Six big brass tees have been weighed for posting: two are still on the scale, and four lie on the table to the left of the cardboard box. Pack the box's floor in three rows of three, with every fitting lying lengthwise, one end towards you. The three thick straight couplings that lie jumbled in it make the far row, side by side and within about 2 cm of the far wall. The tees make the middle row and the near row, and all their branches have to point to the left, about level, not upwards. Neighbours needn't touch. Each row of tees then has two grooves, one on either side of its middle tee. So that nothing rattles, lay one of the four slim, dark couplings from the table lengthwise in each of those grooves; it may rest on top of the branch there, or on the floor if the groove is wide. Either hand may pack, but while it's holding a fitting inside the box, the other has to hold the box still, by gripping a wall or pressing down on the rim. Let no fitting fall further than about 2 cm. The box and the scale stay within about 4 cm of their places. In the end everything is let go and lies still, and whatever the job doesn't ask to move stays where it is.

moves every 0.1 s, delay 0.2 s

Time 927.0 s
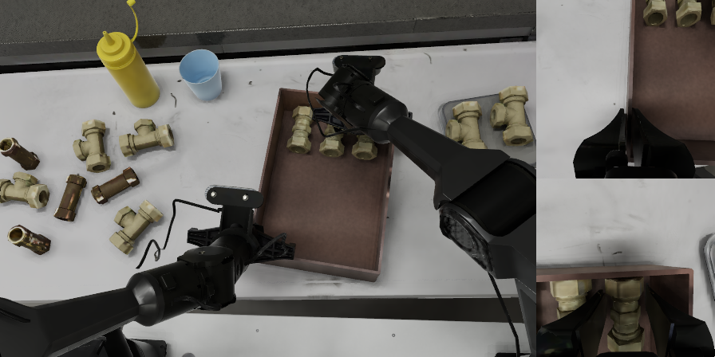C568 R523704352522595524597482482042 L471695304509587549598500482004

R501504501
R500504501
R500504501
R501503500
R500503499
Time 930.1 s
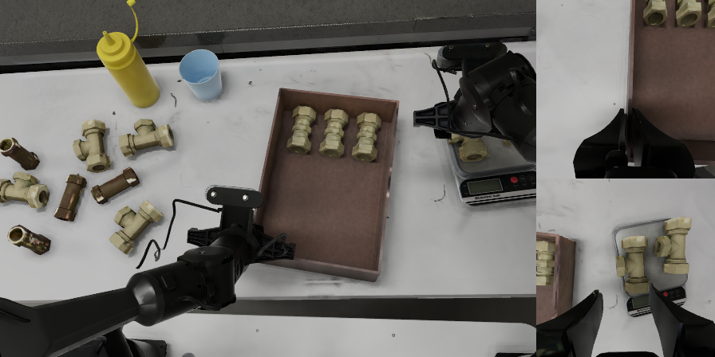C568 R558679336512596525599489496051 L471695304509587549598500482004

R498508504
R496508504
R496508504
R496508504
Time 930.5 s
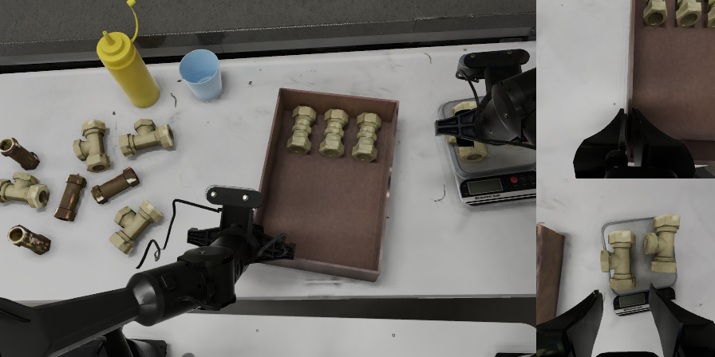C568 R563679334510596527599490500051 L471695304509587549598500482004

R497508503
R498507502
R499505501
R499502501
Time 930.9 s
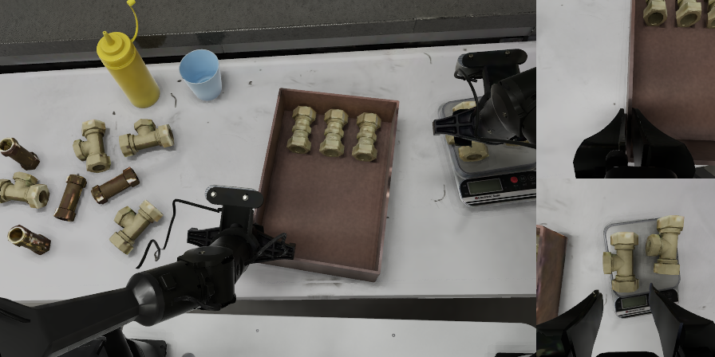C568 R562680335509596527600491500051 L471695304509587549598500482004

hold
hold
hold
hold
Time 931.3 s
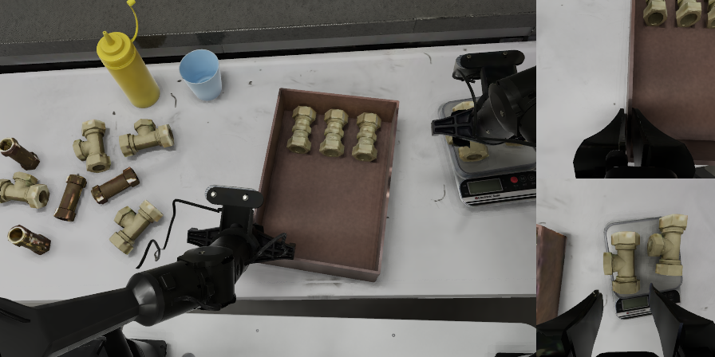C568 R562681335508596526600491500051 L471695304509587549598500482004

R503520499500501500513
R506541498500502500513
R507548500500502500507
R507543504
R505524505
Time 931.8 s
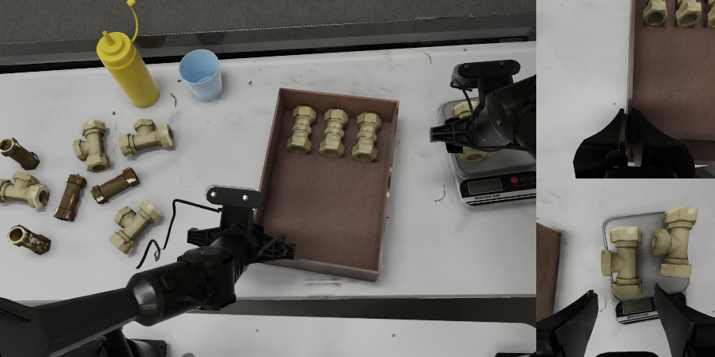C568 R563689335508596525600492500063 L471695304509587549598500482004

R503510504
R502502501
R502500500
R502500499
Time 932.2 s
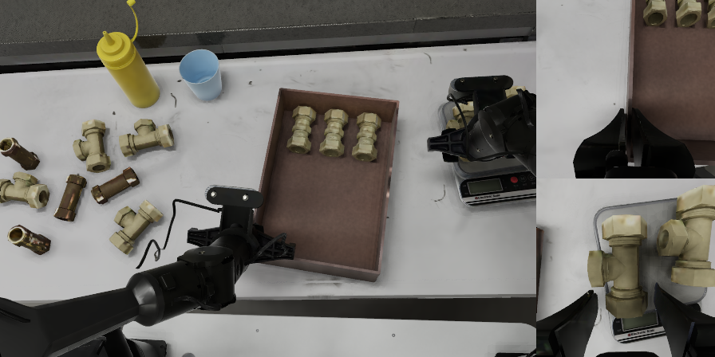C568 R564697336508596526600492499063 L471695304509587549598500482004

R502500499
hold
hold
hold
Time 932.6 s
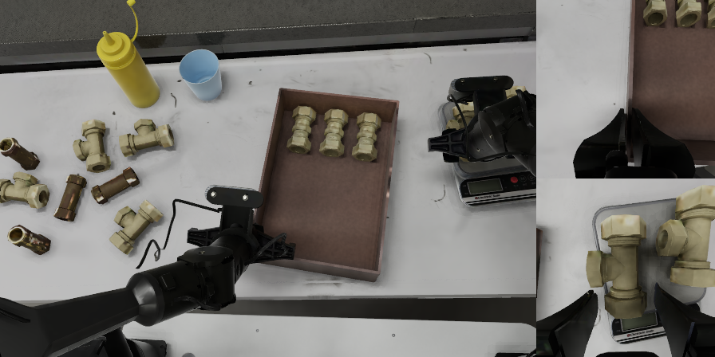C568 R564697336509596526600491499063 L471695304509587549598500482004

hold
hold
R500499500500500500460
R500499500500500500460
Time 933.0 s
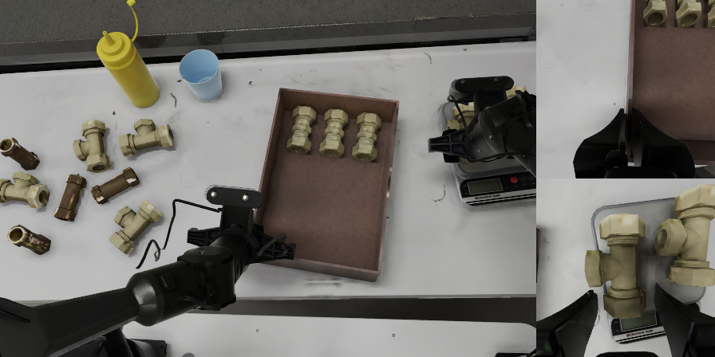C568 R564697336509596526600491499063 L471695304509587549598500482004

R500499500500500500460
R500500500500500500460
R500500500500500500460
R500499500500500500460
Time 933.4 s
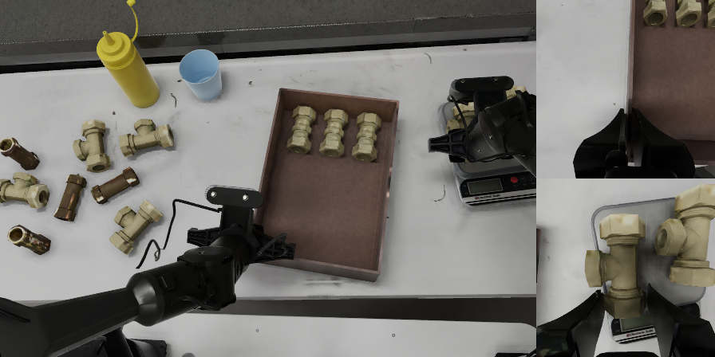C568 R564697336509596526600491499047 L471695304509587549598500482004

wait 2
R497486499500502500490
R494472497500504499490
R472466488500506499490
R449463483503507499490
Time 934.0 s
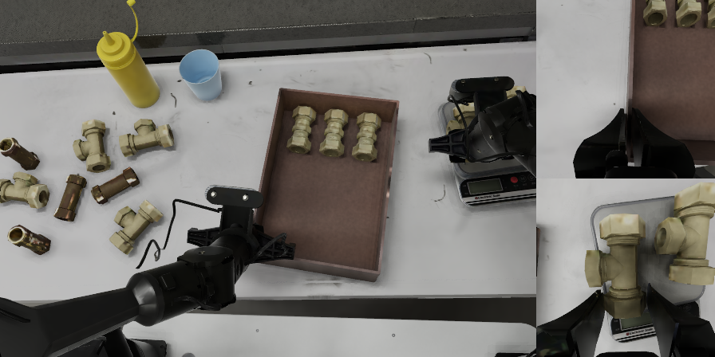C568 R565697335510597524600491498047 L471695304509587549598500482004

R432468479505505498490
R426474475505504498490
R425480472506504498490
R426484472506504497490
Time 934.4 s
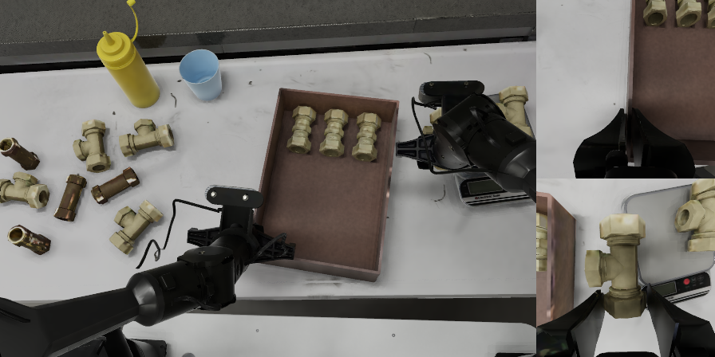C568 R548689328513596523599488492047 L471695304509587549598500482004

R433492474508507498490
R440497477510508499490
R463510487508508498490
R483521496504507495490
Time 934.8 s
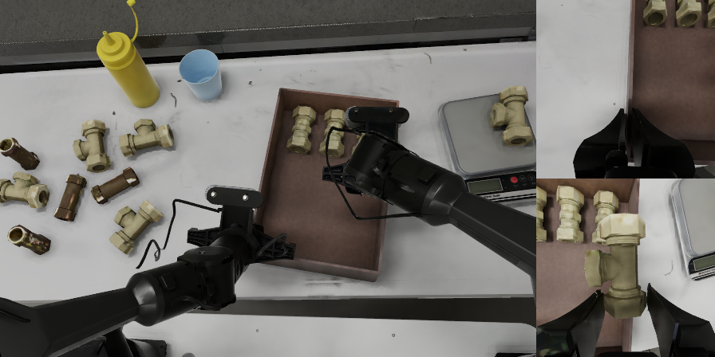C568 R522686319515595528599488487047 L471695304509587549598500482004

R498515503502505495490
R501503506503502496490
R501493506504500498490
R501490506504499498490
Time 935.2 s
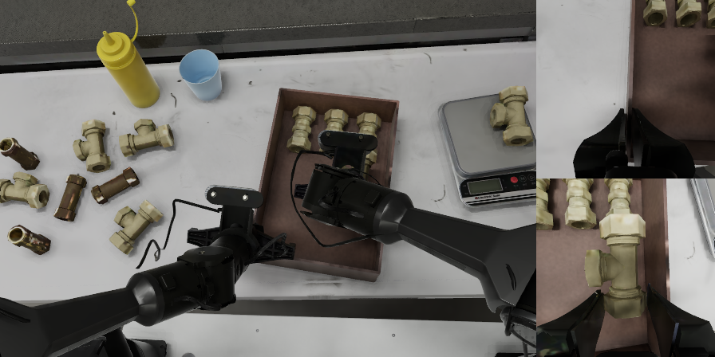C568 R515694315520594528597486479047 L471695304509587549598500482004

R501490506503499498490
R502490506503499498490
R502492504503499498490
R503495502
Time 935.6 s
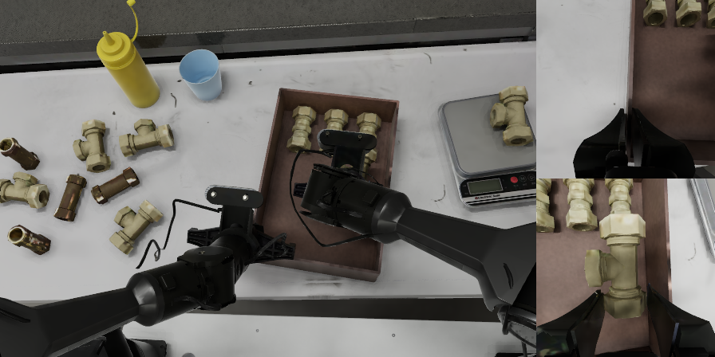C568 R514694316520594529597486479047 L471695304509587549598500482004

R503496500
R502497500
R501498500
hold
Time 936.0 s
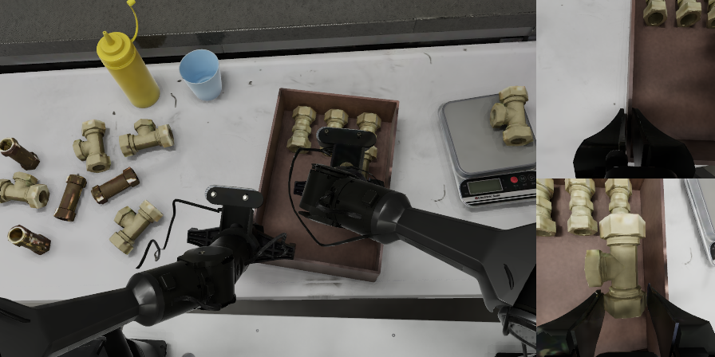C568 R515692317521593531597484480047 L471695304509587549598500482004

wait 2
R503518501495500496490
R505536501490501491490
R505543500490500491490
R505541498491501493490
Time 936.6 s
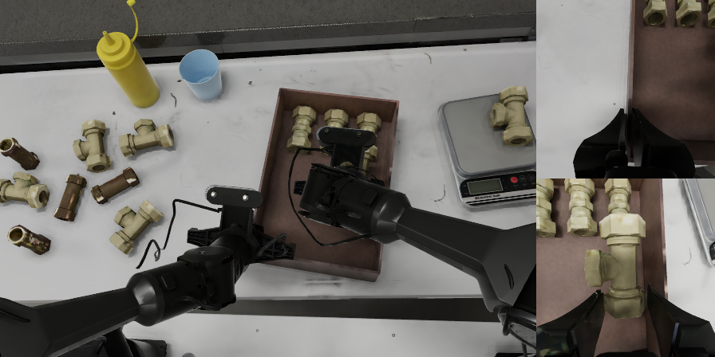C568 R515695317524593529596481480047 L471695304509587549598500482004

R503526498494501497490
R501513499496501499490
R500506499
R501504498
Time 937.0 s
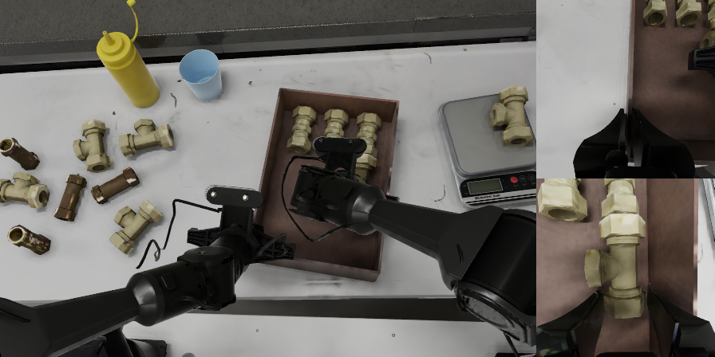C568 R516704317530593523595474482047 L471695304509587549598500482004

R502504498
R502504497
R502504498
R502502498
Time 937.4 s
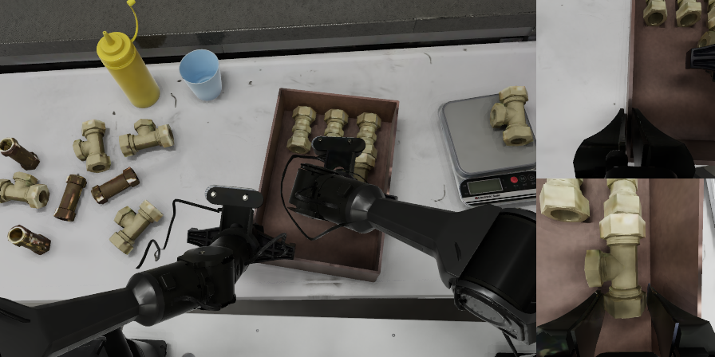C568 R516705317530593523595474482047 L471695304509587549598500482004

hold
hold
hold
R501500500500500500514
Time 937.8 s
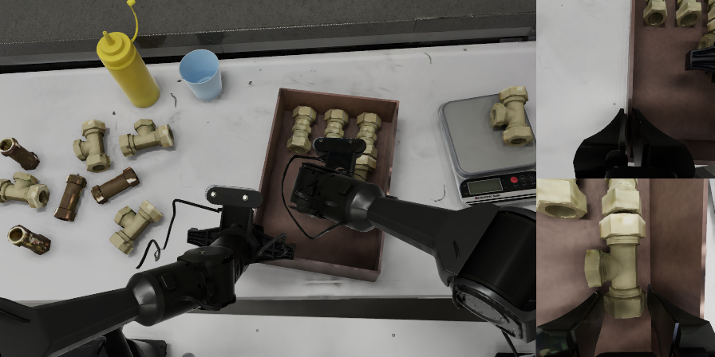C568 R516706317530593521595474481047 L471695304509587549598500482004

R500500500500500500508
R501500500500500500506
hold
R501501499
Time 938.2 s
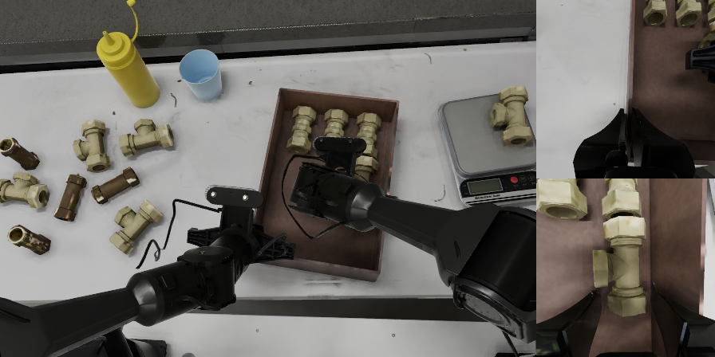C568 R516705317529593521595474481055 L471695304509587549598500482004

R501502499
R501502499
hold
R496485495503500503500
R490469492507500507500
R493452494509498509500
R498444497509496510500
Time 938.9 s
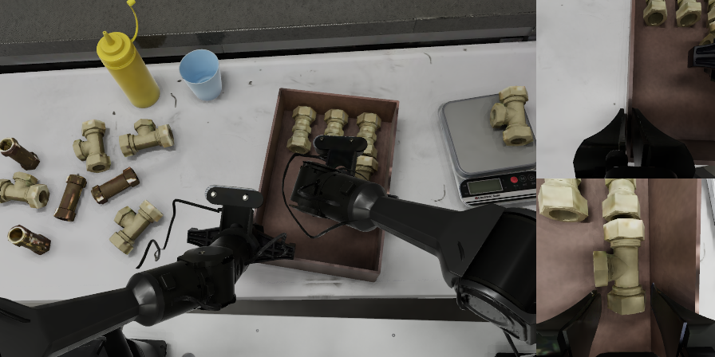C568 R515703317528593523595477481055 L471695304509587549598500482004

R519446510506495507500
R535451522503495504500
R551465533500498501500
R557477538
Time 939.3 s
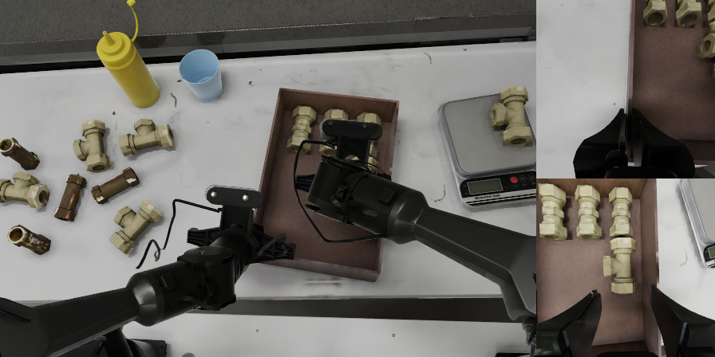C568 R517684318516593533598489482055 L471695304509587549598500482004

R558488541498500501500
R558494544497500501500
R556498546496499502500
R554500549496499502500
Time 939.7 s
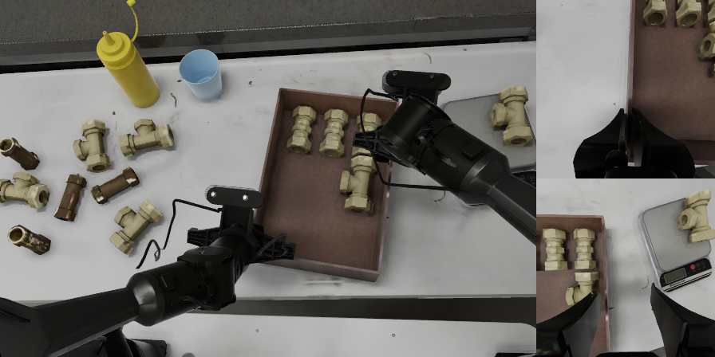C568 R539676329519594529597487480055 L471695304509587549598500482004

R553506550497497503500
R554509550497497503500
R553511549499495504500
R551511550501493504500
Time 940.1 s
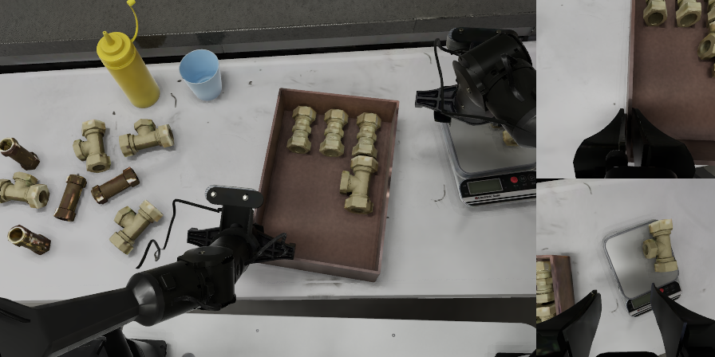C568 R561675341519596522597486479055 L471695304509587549598500482004

R542510545504490504500
R534508542507487504500
R516503532508490504500
R503498523508494503500
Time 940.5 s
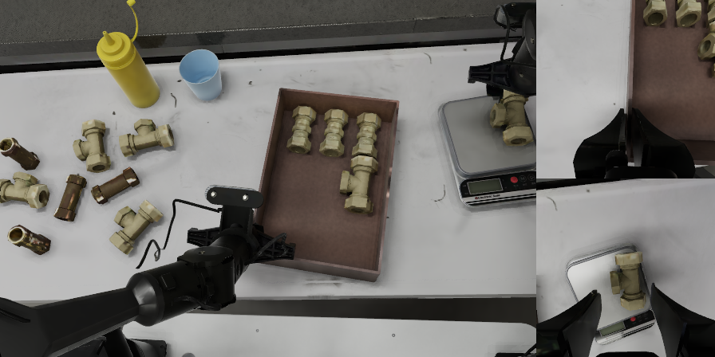C568 R580680352515597518598487486055 L471695304509587549598500482004

R495495518507497503500
R493494516507499503500
R493495515507499503500
R493496514507500503500
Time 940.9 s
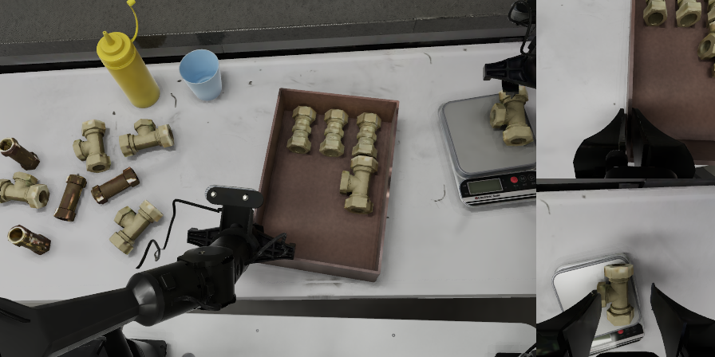C568 R585682355514597520599488492055 L471695304509587549598500482004

R494496512506500503500
R496497509504500502500
R497498505
R499499502
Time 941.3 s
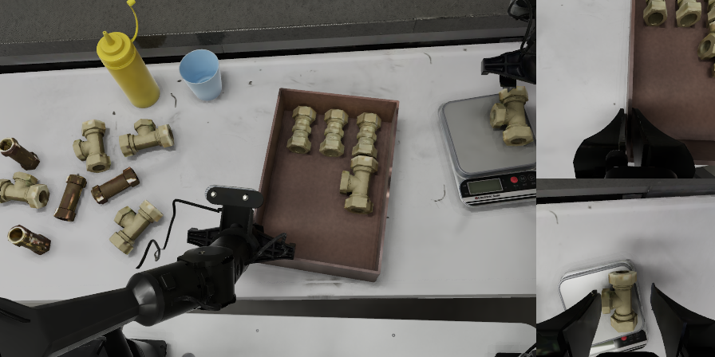C568 R583681358511596524599490492055 L471695304509587549598500482004

hold
hold
hold
hold
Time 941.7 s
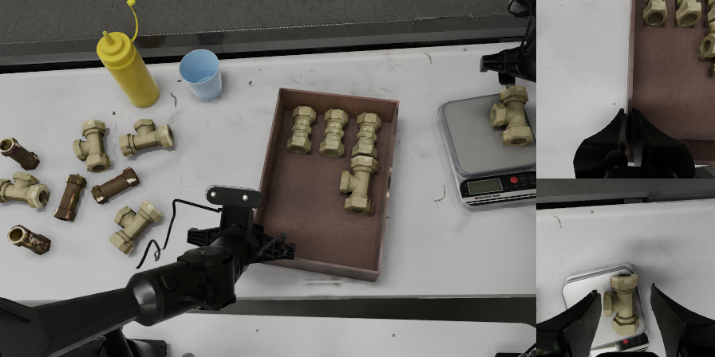C568 R583681359511596526599491491055 L471695304509587549598500482004

R502521500500500500509
R503542501500499500510
R504550502499500500506
R506547503
R506528502
R505512500
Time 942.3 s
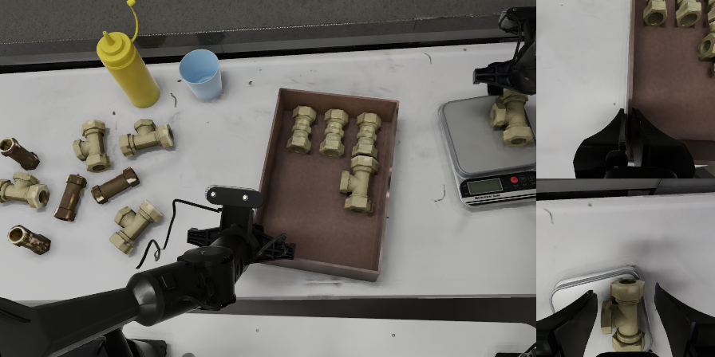C568 R583692360510596526599492493064 L471695304509587549598500482004

R504504498
R504502497
R504502497
R504502496
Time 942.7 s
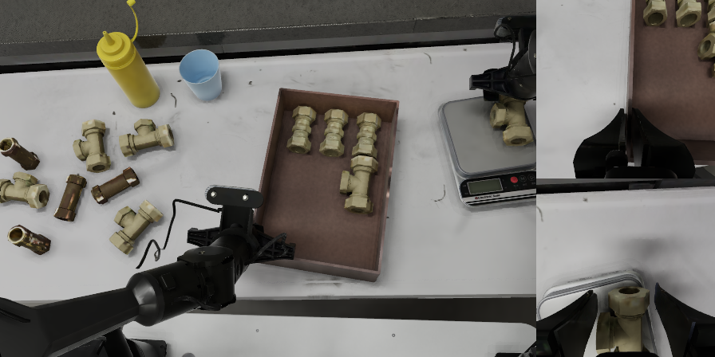C568 R583696361510596526599492493064 L471695304509587549598500482004

R504502497
R503501498
hold
hold
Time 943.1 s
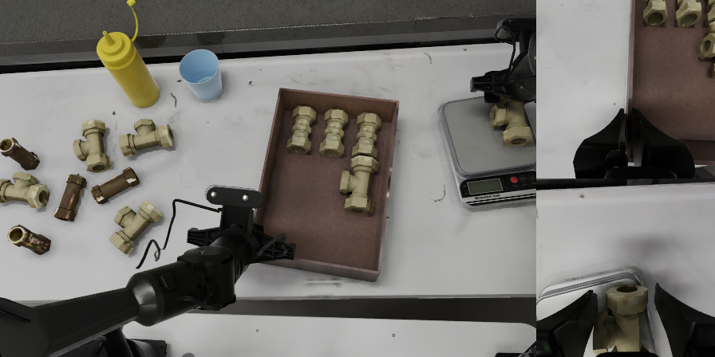C568 R584697360510596525599491492064 L471695304509587549598500482004

hold
hold
R500499500500499500460
R500499500500499500460
R500499500500500500460
